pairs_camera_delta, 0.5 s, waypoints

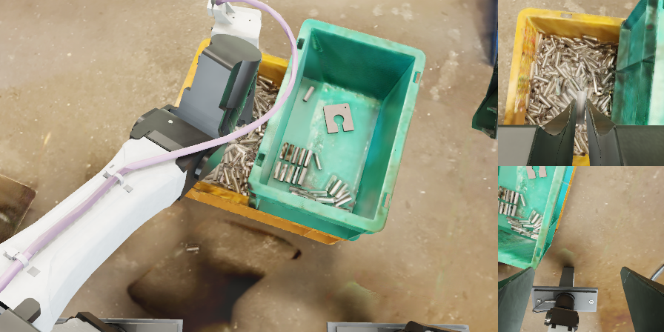R 287 -52 424, 0 -20 98, 100 -1 0, 87. L -17 -119 641, 19 -56 81, 98 19 -9, 10. Camera 907, -1 -27 -96

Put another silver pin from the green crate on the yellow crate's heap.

R: position x=+0 y=+0 z=+0 | L: position x=-23 y=+40 z=+101 rotation rx=+2.2 ry=-0.5 rz=+2.5 grip=-10
